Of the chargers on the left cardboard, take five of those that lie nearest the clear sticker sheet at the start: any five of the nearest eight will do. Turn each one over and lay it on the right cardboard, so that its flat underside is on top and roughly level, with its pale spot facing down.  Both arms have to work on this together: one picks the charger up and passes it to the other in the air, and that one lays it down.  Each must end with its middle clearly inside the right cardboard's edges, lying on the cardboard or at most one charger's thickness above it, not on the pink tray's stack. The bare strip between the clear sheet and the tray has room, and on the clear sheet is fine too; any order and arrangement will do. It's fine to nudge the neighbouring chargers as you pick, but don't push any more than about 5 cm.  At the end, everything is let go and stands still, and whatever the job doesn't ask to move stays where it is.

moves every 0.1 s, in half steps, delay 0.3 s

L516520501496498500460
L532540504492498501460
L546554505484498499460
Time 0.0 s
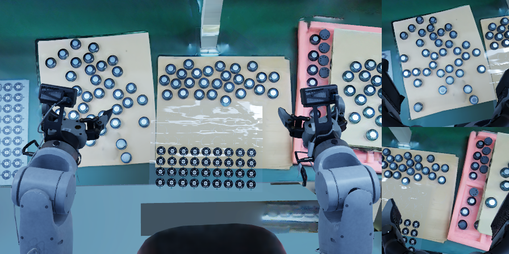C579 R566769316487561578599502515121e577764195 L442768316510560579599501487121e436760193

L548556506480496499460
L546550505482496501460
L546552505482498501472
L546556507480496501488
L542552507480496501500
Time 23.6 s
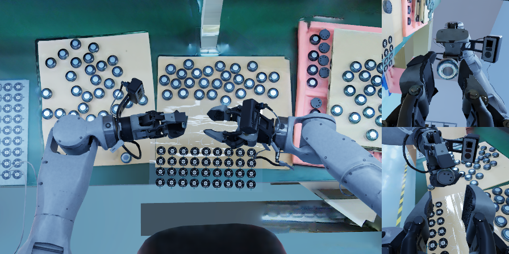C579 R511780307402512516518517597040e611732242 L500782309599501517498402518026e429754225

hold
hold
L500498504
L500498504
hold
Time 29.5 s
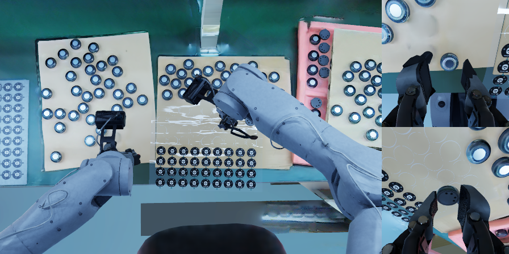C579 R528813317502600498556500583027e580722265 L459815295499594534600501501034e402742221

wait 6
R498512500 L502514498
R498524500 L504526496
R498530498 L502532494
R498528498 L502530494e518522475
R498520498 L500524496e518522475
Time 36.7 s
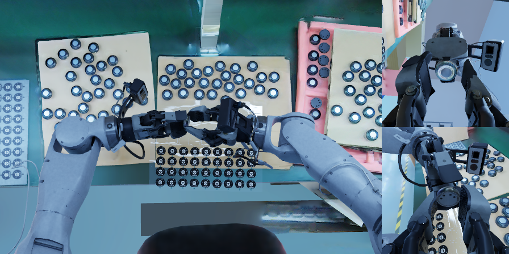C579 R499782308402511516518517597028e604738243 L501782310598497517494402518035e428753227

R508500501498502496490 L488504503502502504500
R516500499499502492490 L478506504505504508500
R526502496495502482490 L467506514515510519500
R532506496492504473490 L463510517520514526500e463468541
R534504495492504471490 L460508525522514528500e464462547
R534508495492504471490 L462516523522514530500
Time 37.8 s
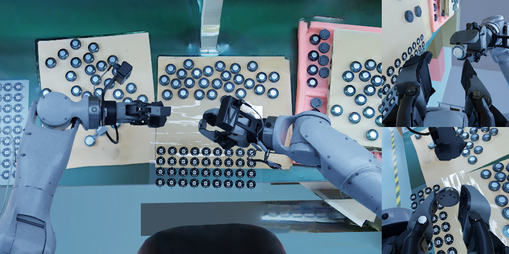C579 R510786307413545518530519594028e614729241 L488787315596527503527404493034e421743240

R524516496492502471490 L470516530520514528500e493458540
R522518498492502473490 L468522528520516530500
R522520500492504473490 L470520530522514530500
R518520495492504471490 L476518530522514528500
R514520495492502471490 L476518530522516528500
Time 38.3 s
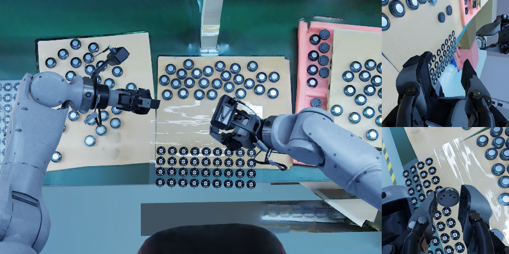C579 R517791306428568517538518591028e616725242 L479793322586550498548417471034e421734249

R512520497492502473490 L476520530520516528500
R514522497492504473490 L478520530522514528500
R514526499492504473490 L478522528522514528500
R512526499492502473490 L478524526520516528500
R510526499492502471490 L480524529520516528500
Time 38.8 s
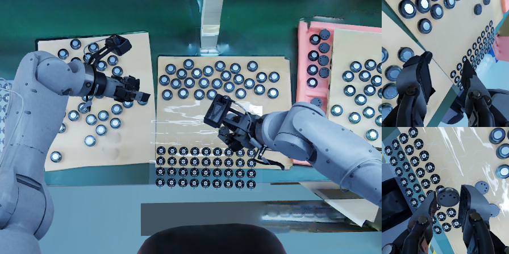C579 R523798305450585513546514588028e612723247 L472800330570571500562439450034e424728256

R510526499492504471490 L482524527522516528500
R506528498492504471490e458514525 L480528525522516528500
R506528500492502473490e456516523 L482528523520514526500
R498516500495502486490 L491516513511510515500
R498514500497502488490 L497514510509508513500
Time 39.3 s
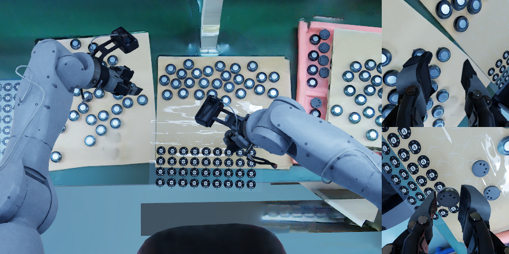C579 R527805304475597507552507585028e605724253 L466807337550586507565468431034e426725259

R504518498495502484490 L495516512511508515500
R500516500495502486490 L495518508511510515500
R500512502497502490490 L497514508509508513500
R500510502497502488490 L500514504507506511500
R502512502497502486490 L502512502509506511500
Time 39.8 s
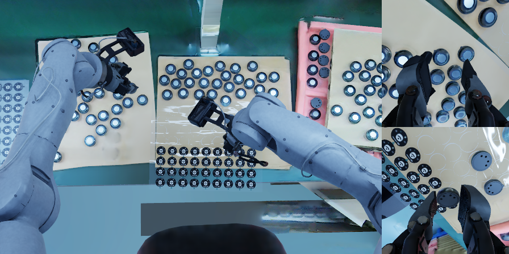C579 R528809304490599502555504583028e596726257 L463812340537592514563486423034e427725259

R498510502497500488490 L502514500509508513500
R498510500497500488490e470486520 L498514500509508513500
R498508502497502490490e475482518 L500512500507506509500
R500502504 L500506498
hold
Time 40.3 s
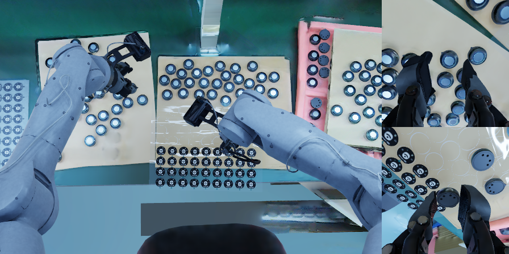C579 R528812303500600499556501583028e591726260 L463815342529594519560498420034e426726258

hold
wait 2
R498512502 L502512498
R496524504 L504526496
R496530502 L506530494
R498528498 L506528494
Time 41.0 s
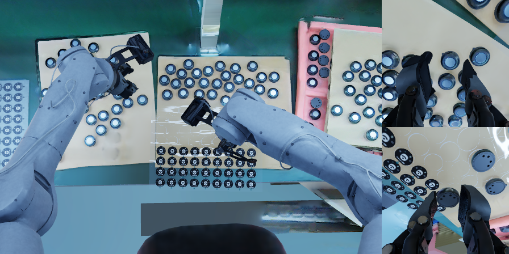C579 R528813305502600499557500582028e588725262 L463817342528594521559500419034e427727258

R498522498 L504520496
R500516498 L502514498
R500510498e498492504 L502508498
R500506498e498490506
R500500502502498500514 L502500500500500502479
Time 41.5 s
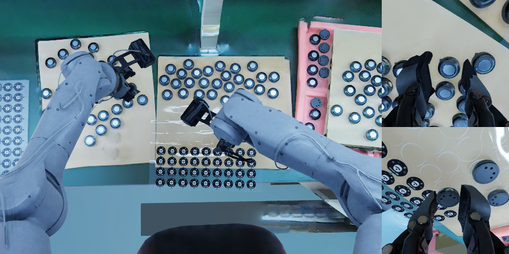C579 R527818305502600499557500582028e586726262 L463822341528594520559500419034e431727258

R500500502502498500513 L502500500500500502479
R500502500500500500510 L504500500500502500487
L504500500500502500488
R500492500502500504500 L502488500496498496488
R498484500503498508500 L504476498493496491490
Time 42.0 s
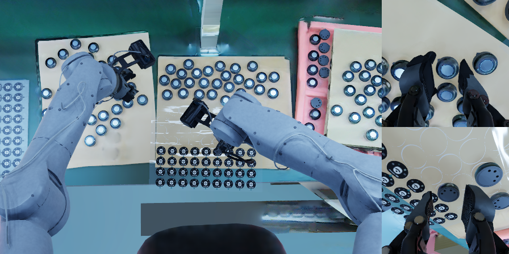C579 R527819304502600499556500583040e586725262 L463823341527594520558500419027e431727259

R500474502507498519500 L504462496487490483490
R500468502508496527500 L507456492482486475490
R504466502508496529500 L509456491482484473490
R504466502508496529500 L509458489482482473490
R502468500508498529500 L515460483480484472490
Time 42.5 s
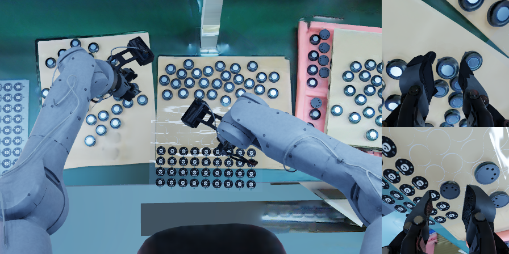C579 R526815305490599503554503584040e593724260 L466817338538592512562485423027e430726259

R502470498508498529500 L516464479478484472490
R502470498508496529500 L518466479480484472490
R502470498508496529500 L516470477480484472490
R500468500508498527500 L520470475480486472490
R500470500508498527500 L522470476480484472490
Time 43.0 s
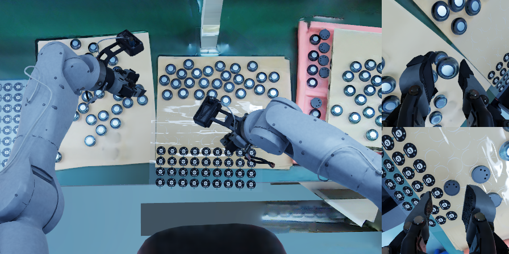C579 R525805305461591510548511587040e608722252 L471805333560580502564453439027e427727258

R498470500508496529500 L522472476480484472490
R500472500508496529500 L520474473478486472490
R498470500508498527500 L522474474478486472490
R496472500508498527500 L524476474480484472490
R494470500508496529500e514514473 L524478472480484472490
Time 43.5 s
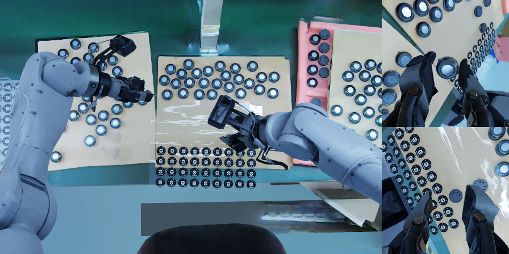C579 R523796306438577515541516590040e616722245 L478797326579562498555428459027e424731253

R496474502508496529500e512516475 L524478470480486472490
R494476504508498529500 L526478472480486472490
R492476501506498527500 L526480472478484472490
R490476501506498527500 L526482472478484472490e481522464
R488476503508498527500 L526482472480486472490e481520464
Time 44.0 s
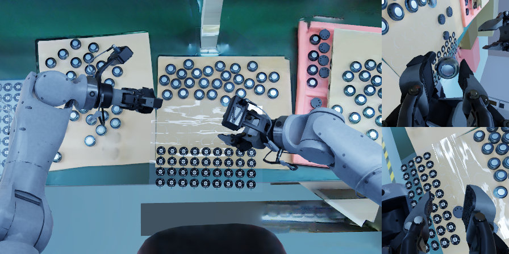C579 R520789306420558517533518593040e619723240 L485791320591541500540411479027e421737247

R484480503508496527500 L528488468480488476490
R480482503508496527500 L530488472480486476490
R486492503503498516500 L517492483487492485490
R486498501503498514500 L513496489489492487490
R484492503505498516500 L519490491489490483490
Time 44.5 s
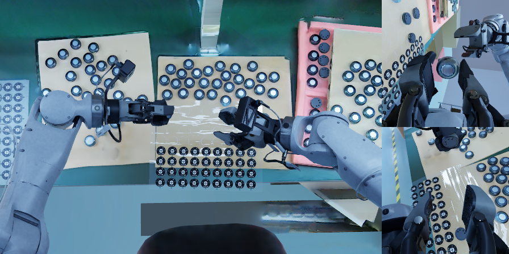C579 R516782307408534518525518595040e617727238 L494785313598518507518402502027e418744238

R484498501503498514500 L521496486489492485490
R486498501503498512500 L517496489491494489490
R488500501503498510500 L512496495491494489490
R490500501503498512500 L512498497491494487490
R490500501503498512500 L512500497491492487490
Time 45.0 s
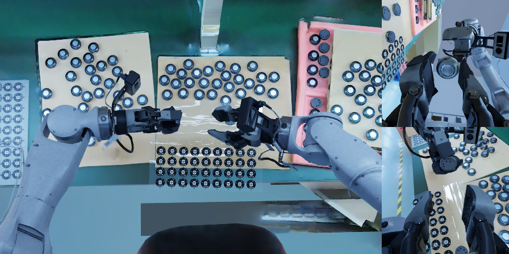C579 R513780307404523517522518596040e614731239 L498783311599508511507401510027e419747233

R490504501501498512500 L510500497491492489490
R490502499501498510500 L510500497491494489490
R494502500 L506498498494496494490
hold
hold
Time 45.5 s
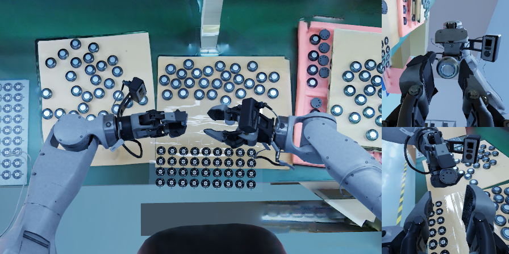C579 R510780308402512516518517597040e611734240 L501782310599498517495402518027e421750230

L496502502
L496504502
L498504502
hold
hold
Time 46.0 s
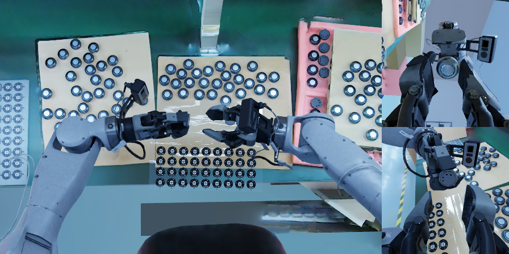C579 R510780308402512516518517597040e610734241 L501782310598498517494402519027e422750229

hold
R474508504
R447516508
R443512506
R456508503
R474504502
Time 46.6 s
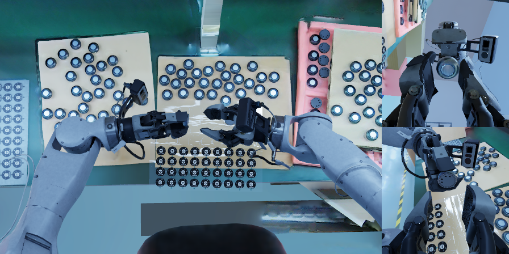C579 R506781309402511516518517597040e608735242 L501782310598498518495402519027e422750229

R486502501
R496502502500500500474
R498502502500502500474
R498502500500500500484
R498500498500500500488
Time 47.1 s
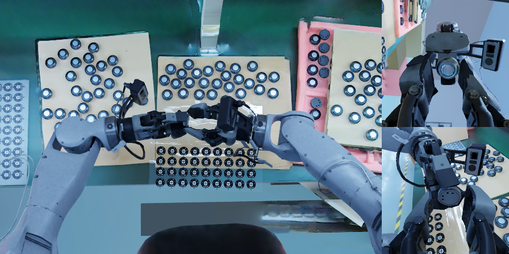C579 R499782309402511516518517597031e603738244 L501782310598498518494402519027e422750229

R498500498500500500488 L500498500500502500514
R498500498500500500488 L500498500500502500508
hold
hold
hold
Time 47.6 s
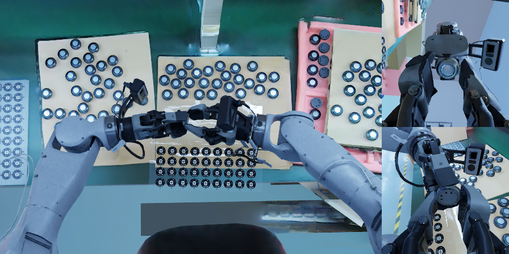C579 R499782309402511516518517597028e603738244 L501782310598498517495402519035e422750229

hold
R510500499498500496490 L492502499504502504500
R518500497499500492490 L484504503508504507500
R530502500497504484490 L471506508517512515500
R536504499494504475490 L467508512522516522500
R540504497492504473490 L464508519526518524500
R540502499494504473490 L467512518524518524500
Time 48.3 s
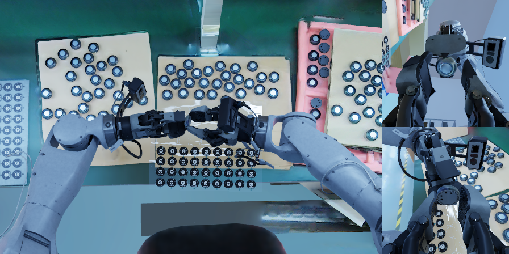C579 R502784309403518517520518596028e606736243 L499783309599502512501401514034e421748232

R538506497494504473490 L470512520524516524500
R538508499494504473490 L470514520524518522500
R536508499494504473490 L470514522524518522500e502458550
R536508501494504473490 L474514524524518524500e504456548
R534510499494504473490 L472518520524518526500
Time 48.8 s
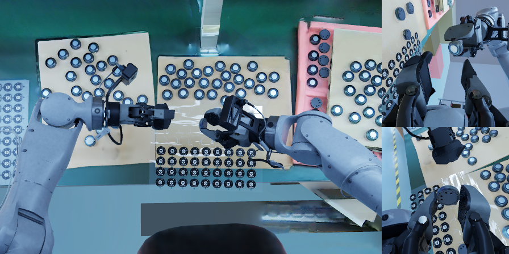C579 R511787307411543518528520594028e614729241 L491787313598522498521403489034e421741243

R534512499494504473490 L474518522524518524500
R532512498492502475490 L478518520524518522500
R534512501492504475490 L480518523524518522500
R534514503494504473490 L480520523524518524500
R530514498494504473490 L480518523524518524500
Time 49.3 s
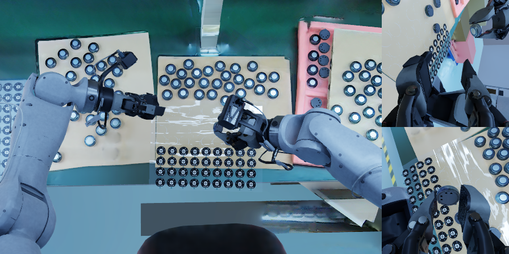C579 R520791306425564516536519591028e618724241 L484792318590543490536414463034e424732253

R528514500494504473490 L480518523524518522500
R526514498494502475490 L482520521524518522500
R526516500494502475490 L484522521524518524500
R526518500494504473490 L482524521524518524500
R522520500492504473490 L485522519524518522500
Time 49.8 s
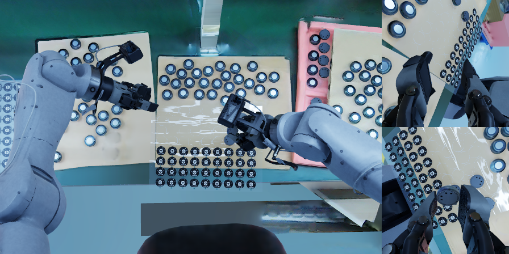C579 R528796305444582514544515588028e617721243 L479798323577563487544434439034e430726259

R520520499492502475490 L485524519524520522500
R522522502494502475490 L485526517524520522500
R524524502494504473490e477512518 L483526517524520524500
R520526501492504473490e470514520 L485528515524520524500
R514524501492504477490 L489526513522518522500
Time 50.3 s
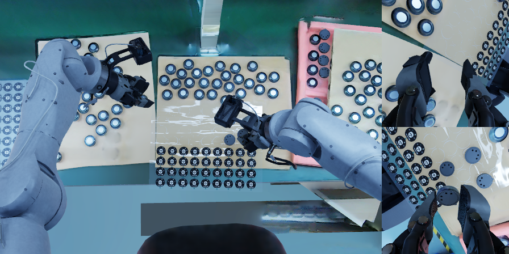C579 R536802304469595508551509586028e613721248 L475806329558581493543462418034e430723261

R506516502497502486490 L494516506513512513500
R506514504499500488490 L494514504511510511500
R508516503497502486490 L491516507513510513500
R506514502497502486490 L494516504511510511500e490490503
R504510504497500488490 L496514502509508509500e490488503
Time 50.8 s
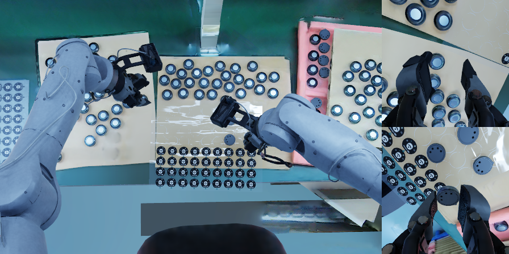C579 R539807303484599504554505584027e608722252 L473811331545589500537481409034e428722261

R504510504497502488490 L490514503511510513500
R502512506497502486490 L494512502513510513500
R500512504497502486490 L498510502513510511500
R500510504497502488490 L498510500511510509500
R500504504498500494490 L498508498506506506500
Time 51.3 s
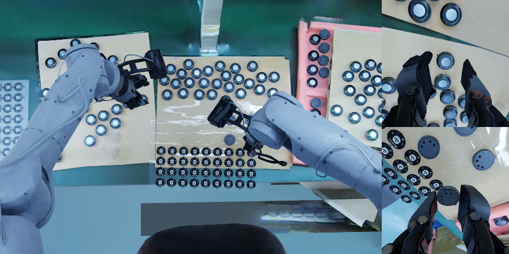C579 R541811303497600500556502583027e603723255 L472814332536593506531494405034e427721261

R498500506e495490508 L498504496
R500498506
R502498506
R502498504
R500498504
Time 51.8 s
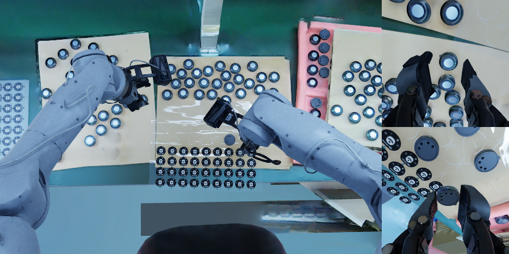C579 R541813303502600498556500583027e599723258 L472816332532594509527500404034e425721260

hold
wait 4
R500512500 L500512500
R500526502 L500526500
R500532496 L502530498
R500530494 L504526496
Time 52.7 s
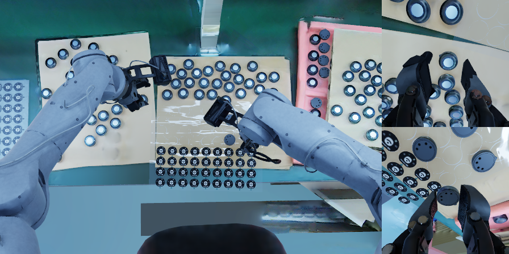C579 R541813304502600499557500583027e598723258 L471816333532594510527501404034e426722260

R500522496 L504518498
R500516496 L504512498
R500510496 L504506500
R500506496 L502504498
R500504496500500500514e498492506 L502502498500500498479
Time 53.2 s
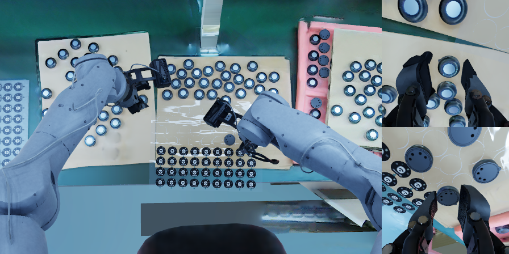C579 R541818304502600499557500582027e596724258 L471822333532594510527501404034e430724260

R500504496500500500514e498490506 L502502498500500498479
R500500498500498498510 L502500500500500500487
R498500498 L502500500500500500487e504492506
R498492498502500504500 L502490500496496496487
R498484498501500508500 L502482500492496493490
